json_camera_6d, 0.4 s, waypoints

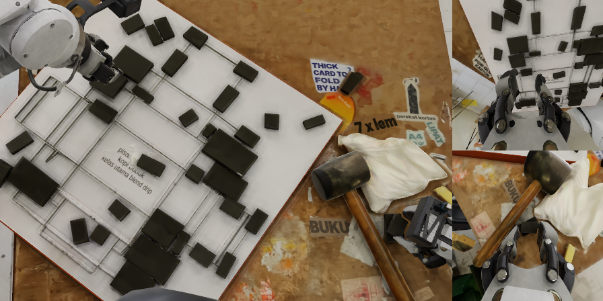R 297 130 939, -65 -12 75, 45 -86 25, 38. L -194 -134 901, 20 7 98, 73 66 -20, 33. Camera 981, 0 -28 -96
{"right": {"position": [0.297, 0.130, 0.939], "rotation": [-0.609, -0.503, -0.613, 0.453, -0.855, 0.251], "gripper": 0.038}, "left": {"position": [-0.194, -0.134, 0.901], "rotation": [0.659, -0.749, -0.076, 0.726, 0.659, -0.196], "gripper": 0.033}}

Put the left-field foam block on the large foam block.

{"right": {"position": [0.295, 0.130, 0.938], "rotation": [-0.612, -0.500, -0.613, 0.448, -0.858, 0.253], "gripper": 0.045}, "left": {"position": [-0.219, -0.145, 0.900], "rotation": [0.631, -0.769, -0.101, 0.746, 0.638, -0.191], "gripper": 0.034}}
